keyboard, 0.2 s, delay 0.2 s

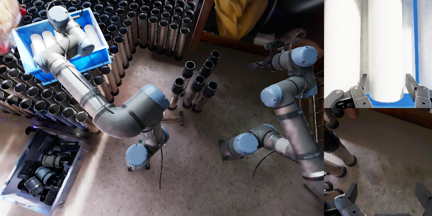R 559 803 549, -4 90 44, 99 -2 13, 87. L -390 852 644, -11 97 23, 89 0 45, 61. Camera 931, 6 93 35, 100 -7 0

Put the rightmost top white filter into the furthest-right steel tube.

L> f1 x1
